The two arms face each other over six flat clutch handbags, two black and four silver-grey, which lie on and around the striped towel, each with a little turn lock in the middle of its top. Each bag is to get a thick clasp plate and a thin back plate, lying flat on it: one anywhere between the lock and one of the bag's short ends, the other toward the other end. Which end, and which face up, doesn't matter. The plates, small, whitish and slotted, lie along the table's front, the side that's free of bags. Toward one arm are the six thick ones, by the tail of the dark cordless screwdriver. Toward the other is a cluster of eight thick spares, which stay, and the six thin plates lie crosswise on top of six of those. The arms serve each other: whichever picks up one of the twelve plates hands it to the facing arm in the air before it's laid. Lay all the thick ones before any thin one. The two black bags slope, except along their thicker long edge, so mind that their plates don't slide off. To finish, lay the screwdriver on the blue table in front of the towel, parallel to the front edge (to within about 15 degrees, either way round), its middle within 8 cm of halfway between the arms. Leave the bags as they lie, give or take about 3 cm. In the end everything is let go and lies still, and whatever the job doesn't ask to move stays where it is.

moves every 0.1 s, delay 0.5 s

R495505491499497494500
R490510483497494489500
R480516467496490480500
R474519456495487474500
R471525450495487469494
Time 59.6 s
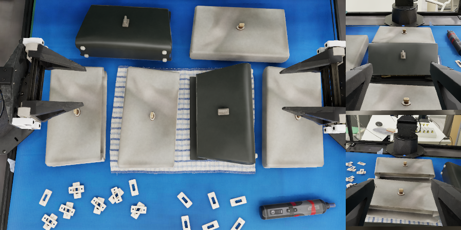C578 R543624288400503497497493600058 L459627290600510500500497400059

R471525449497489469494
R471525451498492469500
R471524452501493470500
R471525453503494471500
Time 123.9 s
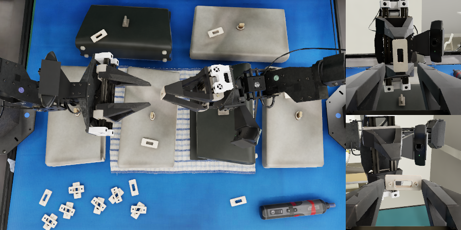C578 R492634287403482482519402499038 L487634289598481498498501400032

L505495500
L503494499
L503492500
L503493499
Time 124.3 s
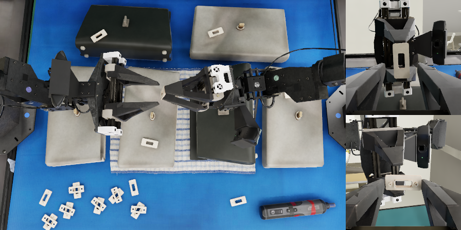C578 R492634287403482482519402499038 L492634289598482499499501400032

L503493499
L501495500
L501497499
L501497499
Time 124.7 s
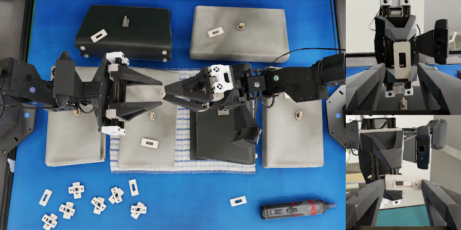C578 R492634287403482482519402499038 L493634289598482499499501400032

hold
hold
hold
hold
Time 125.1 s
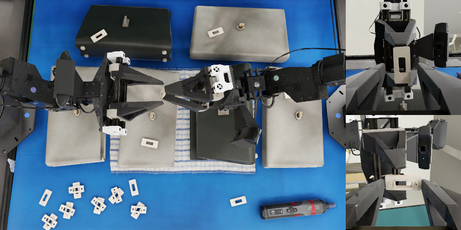C578 R492634287403482482519402499038 L493633289598481499499501400032

L500499500500500500475
L500500500500500501475
L500499501500500500488
L500500500500500500492
L500500501500500500492
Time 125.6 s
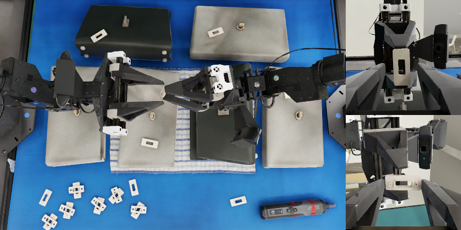C578 R492634287403482482519402499038 L494633289598480499499501400032

L500499500500500500492
R500499500500500500516
R500500501500500499516
R500499500501500500511
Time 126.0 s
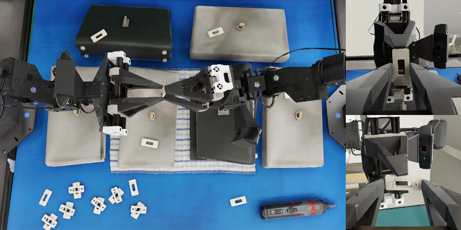C578 R492634287403482482519402499038 L494633289598481499499501400016

hold
R500498500
R500498500
R500498500
R510502496499500496500 L498503503500500504490
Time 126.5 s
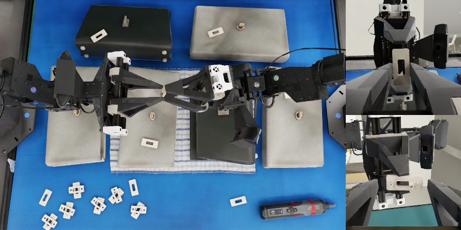C578 R492634287403482482518402499051 L494633289598481499499501400016

R520507492498501491500 L498506506500499508490
R529515481496501481500 L506512513500497516490
R533521470494501473500 L515516518499495521490
R533524463495500470500 L523515519499495524490
R532527463496499469500 L527514519499495524490
R531529465497498469500 L529514520498495525490
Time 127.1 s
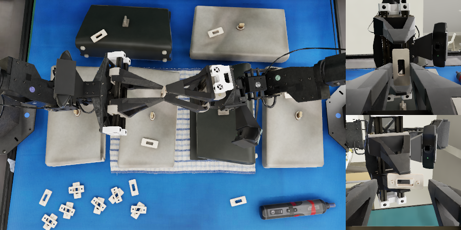C578 R494635288403485483515401499052 L494633289599483499499501400016

R530529466499497469500 L530514520498496525490
R530530464500495468500 L532517520498496526490
R528527462501493468500 L533519519498496526490
R527527460501491467500 L534519518498496526490
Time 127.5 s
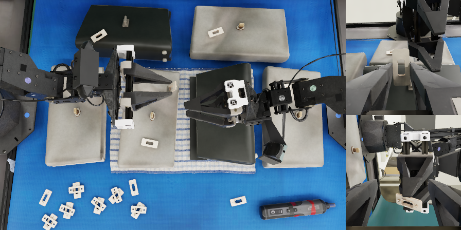C578 R504640279402514485486401502052 L499639294600509503503501400016

R528526459501488467500 L534518518498497526490
R528529458499487465500 L534519516496497526490
R529535456498486462500 L534519516496497525490
R529538457498486461500 L533519513497498524490
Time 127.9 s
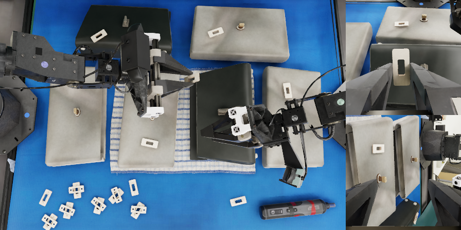C578 R515651268415549483450414501052 L509643300592538507507501400016

R529540457499485461500 L533518512497498524490
R529546458501487462500 L532520508497499523490
R528550460504488464500 L531522506497499523490
R522549470505492474500 L524523499498500517490
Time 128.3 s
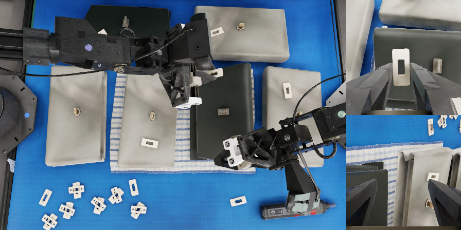C578 R524660256444579475420441492052 L521650305575566508510501400016

R516545480505495483500 L517522492499501512490
R509528489503497491500 L509512492500501506490
R506513493501498496500 L506501494
R503504496 L503495498
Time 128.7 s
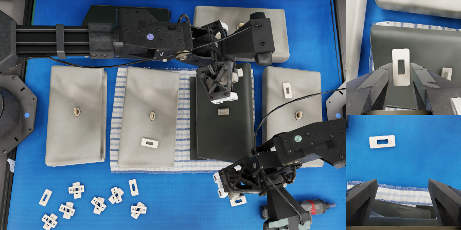C578 R534674243489595470404482479052 L532659307552585506511500401016

R504503496 L502495501
R505503497 L501495501
R504502497 L501495501
R504502497 L501496501
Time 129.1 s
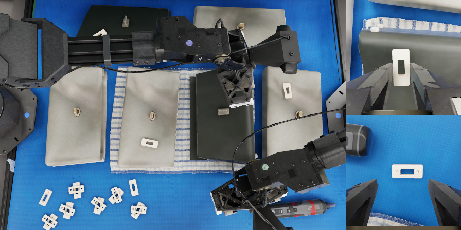C578 R538686238508597475404501473052 L537667306538592504509501400016

R503501497 L501496500
R501500498 L500497501
hold
L500498500
